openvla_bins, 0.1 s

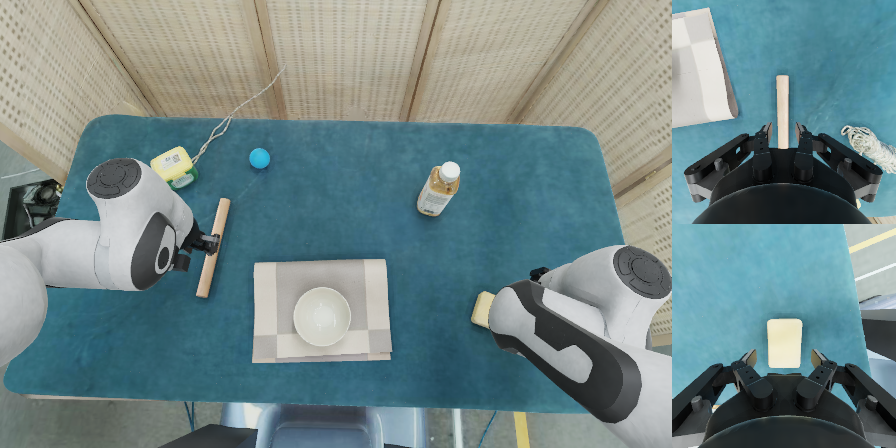R 369 176 755, 0 36 93, -39 86 -33, 85. L -294 52 802, 0 35 94, -99 -12 4, 39. Camera 862, 0 -36 -93

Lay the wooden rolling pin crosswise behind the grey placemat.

128 128 128 128 128 128 255 128 127 130 128 129 128 164
